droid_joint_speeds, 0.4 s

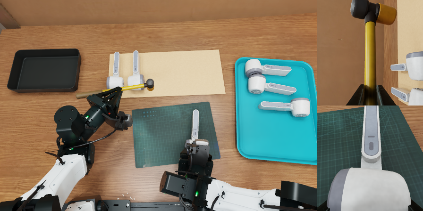R joints 75 90 28 -17 50 75, 189 -66 36, 78 -9 -62, -12 -99 0, 51. L joints 5 78 19 45 39 90, 350 174 173, 81 -55 -18, -23 -3 -97, 13. Camera 65 39 801, 35 2 -94, -1 -100 -2

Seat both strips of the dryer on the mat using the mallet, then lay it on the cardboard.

[0.01, -0.19, 0.01, -0.03, 0.01, 0.03, 0.56, 0.36, -0.15, 0.05, -0.20, 0.01, -0.01, 1.00]
